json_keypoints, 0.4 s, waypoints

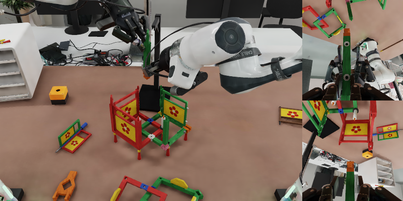R 246 -4 403, 66 48 -58, -65 75 -11, 36. L 250 14 481, -54 -54 -65, 64 -76 10, 16. Camera -502 0 817, 81 -1 -59, 0 -100 1
{"right": {"points": [167.5, -61.8, 472.7, 264.7, -25.3, 406.4, 228.1, 17.2, 400.1]}, "left": {"points": [314.0, 78.8, 558.6, 261.3, 0.2, 482.8, 238.4, 27.1, 479.1]}}

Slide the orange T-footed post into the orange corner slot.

{"right": {"points": [167.5, -57.1, 473.3, 264.3, -19.7, 406.8, 228.2, 22.5, 401.4]}, "left": {"points": [314.0, 78.8, 558.7, 256.3, 5.9, 482.1, 243.3, 21.3, 480.0]}}
